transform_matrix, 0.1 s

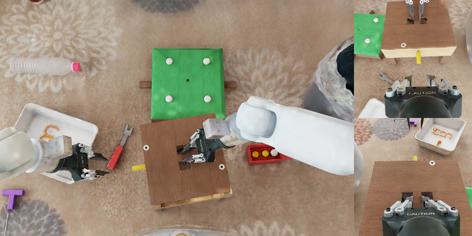R 379 5 167, -11 55 -83, 98 20 0, 20. L 336 214 202, 11 -52 -85, -98 -20 0, 35. Camera 106 14 1238, 34 1 -94, 4 -100 0
right matrix: -0.168 0.979 -0.112 0.379 0.813 0.202 0.547 0.005 0.558 0.001 -0.830 0.167; gripper: 0.020
left matrix: 0.174 -0.979 0.105 0.336 -0.830 -0.203 -0.519 0.214 0.529 0.003 -0.848 0.202; gripper: 0.035

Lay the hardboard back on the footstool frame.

right matrix: -0.166 0.980 -0.111 0.379 0.815 0.199 0.545 0.003 0.556 0.000 -0.831 0.164; gripper: 0.000
left matrix: 0.174 -0.979 0.106 0.336 -0.831 -0.204 -0.518 0.214 0.528 0.002 -0.849 0.202; gripper: 0.036
